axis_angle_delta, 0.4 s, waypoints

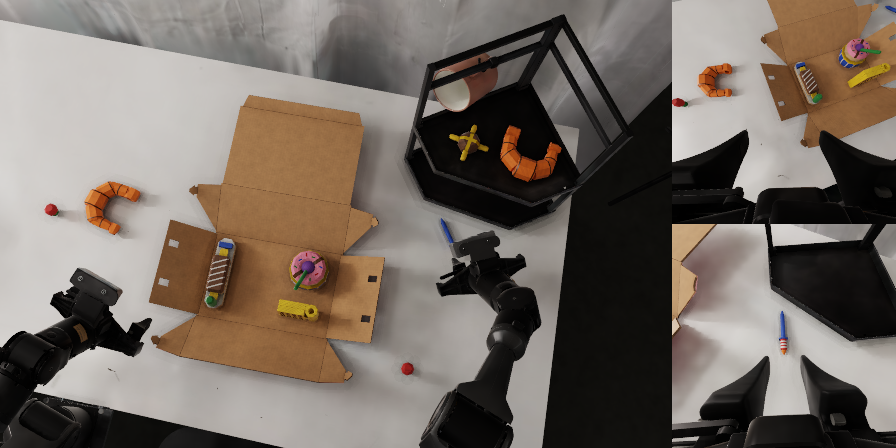R 446 -347 58, 49 30 -82, 52 -85 0, 40. L 211 225 161, 47 -16 -87, -32 -95 0, 95. Camera 122 -165 1272, 27 6 -96, 21 -98 0

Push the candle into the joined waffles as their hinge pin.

right position: 2.5 1.8 -4.0; rotation: 0.66 0.39 0.65 1.0; gripper: 4.1
left position: 0.0 0.0 0.0; rotation: -0.61 -0.79 0.12 0.2; gripper: 9.5
